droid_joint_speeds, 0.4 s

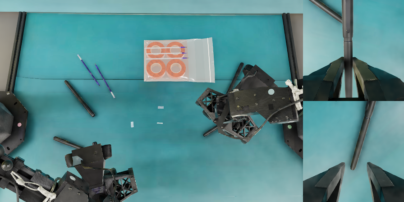R joints 2 -1 34 -5 63 136, 6 -175 80, 9 -9 -99, -67 -74 0, 26. L joints -31 20 5 18 87 -140, -133 129 95, 45 14 -88, 26 -97 -3, 8. Camera -167 7 801, 30 0 -95, 1 -100 0

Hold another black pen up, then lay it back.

[-0.03, 0.13, 0.22, -0.01, -0.35, 0.35, 0.58, 0.13, -0.16, 0.40, -0.45, -0.60, -0.98, 1.00]
